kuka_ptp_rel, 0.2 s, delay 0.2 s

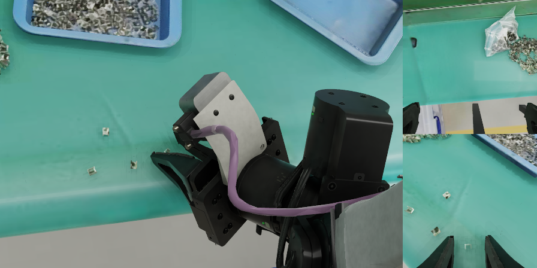R joints -5 102 16 39 -39 -34, 300 -150 16, 59 58 -57, 70 -71 0, 26. L joints 13 73 90 -78 6 11, 275 277 316, 49 1 -87, 2 -100 -1, 90. Camera 3 3 714, 40 -23 -89, -9 -97 21

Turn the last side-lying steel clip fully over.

R: PTP_REL {A1 -0.16, A2 0.00, A3 -0.15, A4 0.44, A5 -0.09, A6 0.13}
R: GRIP(22.1)
